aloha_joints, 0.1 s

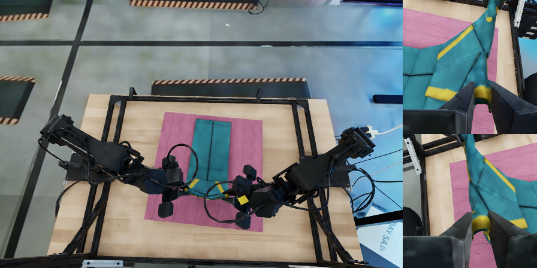R joints 32 95 96 -50 25 39, -167 -49 298, 5 73 -69, 96 -22 -16, 12. L joints -27 86 87 -47 -16 -28, -151 73 298, -8 -72 -69, -99 -4 16, 12. Camera -304 27 1034, 43 0 -90, 2 -100 0
[-0.473, 1.497, 1.523, -0.819, -0.271, -0.485, 0.15, 0.557, 1.666, 1.683, -0.880, 0.443, 0.681, 0.15]

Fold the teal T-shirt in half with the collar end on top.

[-0.431, 1.489, 1.565, -0.857, -0.231, -0.460, 0.00, 0.523, 1.637, 1.698, -0.897, 0.413, 0.661, 0.00]
